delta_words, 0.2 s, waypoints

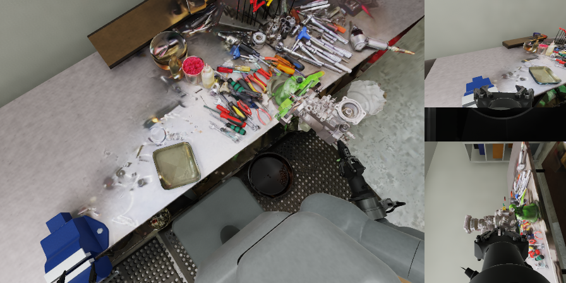R 431 813 225, -25 3 97, -1 100 -3, 9. L -417 861 -171, -19 57 80, 97 -1 24, 89. Camera 1103, 0 96 27, 100 0 0

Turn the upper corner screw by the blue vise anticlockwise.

R up 1 tipaway 8 tipright 7 close 9
